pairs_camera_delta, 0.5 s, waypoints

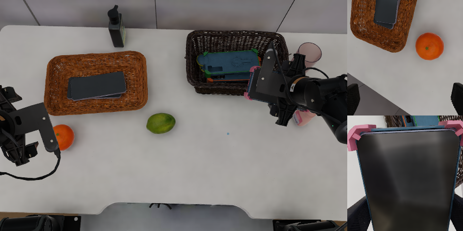R 257 -67 787, -8 -14 99, 22 -97 -12, 79. L -330 15 702, -5 -7 100, 31 95 8, 99. Camera 907, 1 -35 -94

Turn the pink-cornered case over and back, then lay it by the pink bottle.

R: position x=+41 y=+88 z=+29 rotation rx=-27.6 ry=+3.9 rz=-3.6 grip=-41 | L: rotation rx=+0.0 ry=+0.1 rz=+0.0 grip=+1
